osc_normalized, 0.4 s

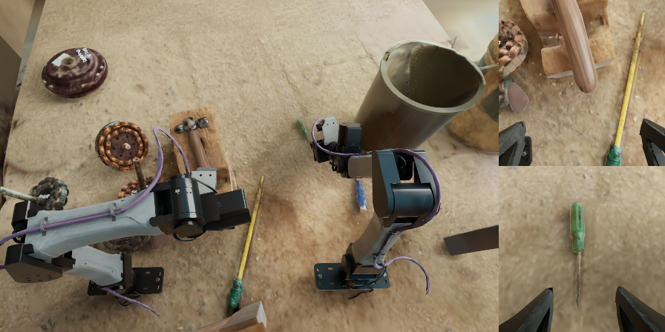R 426 -275 65, 74 23 -64, 29 -96 -1, 48. L 124 71 249, 44 2 -90, -1 -100 -3, 89. Camera -119 -30 904, 48 -1 -88, -2 -100 -1

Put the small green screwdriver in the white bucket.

[0.001, 0.003, 0.001, 0.000, 0.000, 0.000, -0.07, 0.000, -0.001, -0.005, 0.000, 0.000, 0.000, -1.00]
